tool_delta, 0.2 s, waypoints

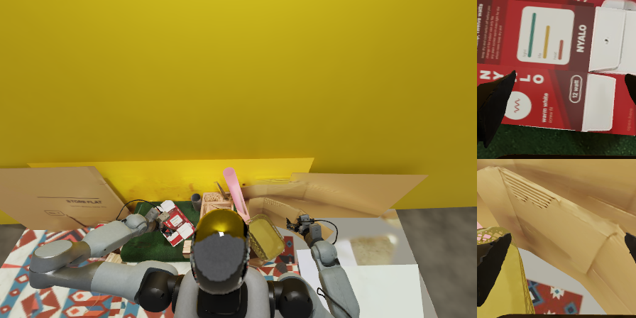R 309 1149 504, -18 57 80, 98 0 22, 92. L -394 1268 496, 29 90 33, 76 0 -65, 89. Camera 1322, 0 79 62, 100 0 0

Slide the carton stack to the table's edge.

L526486510500502499501
